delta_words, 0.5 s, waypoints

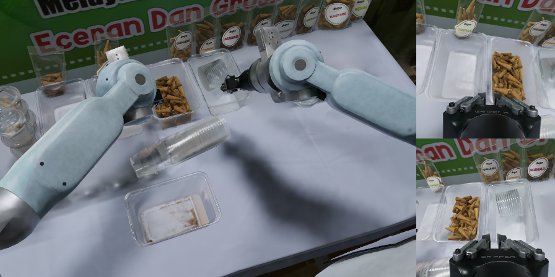R 52 716 598, -38 79 48, 90 20 38, 13. L -143 732 551, -4 85 52, 94 -15 32, 14. Camera 872, 1 85 53, 100 -1 0

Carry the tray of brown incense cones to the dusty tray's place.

R left 74 down 53 away 57 tipnear 4 cw 3 close 1 L left 2 down 38 away 63 tipaway 1 tipleft 1 close 1
